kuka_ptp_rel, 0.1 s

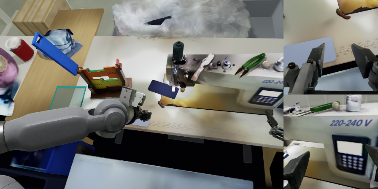R joints -98 65 72 134 39 -33 -24, 421 -338 220, 93 24 -27, 25 -97 -1, 88. L joints 123 40 -81 -124 -138 22 -45, 443 131 116, 40 -17 -90, -33 -94 3, 43. Camera 154 -2 870, 44 18 -88, 8 -98 -16

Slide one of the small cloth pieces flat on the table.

L: PTP_REL {A1 0.73, A2 -0.35, A3 0.99, A4 0.97, A5 0.17, A6 0.34, A7 -0.02}
L: GRIP(44.1)
